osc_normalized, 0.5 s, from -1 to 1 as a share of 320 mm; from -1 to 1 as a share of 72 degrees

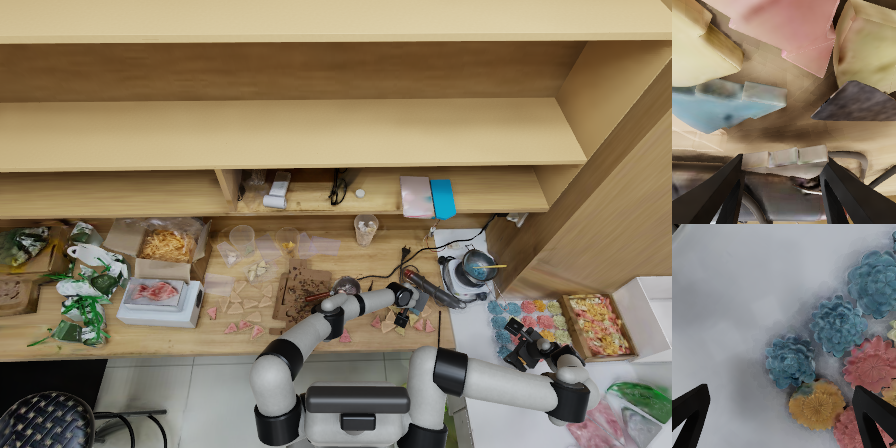R 237 -549 83, 23 24 -94, 71 -71 -1, 89. L 448 -253 25, 44 -24 -87, 48 88 -1, 46. Camera -114 45 1346, 55 -1 -83, 0 -100 1

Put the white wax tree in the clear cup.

[0.000, 0.000, 0.000, 0.000, 0.000, 0.000, -0.98, 0.001, -0.002, 0.293, 0.002, -0.003, 0.001, 0.09]
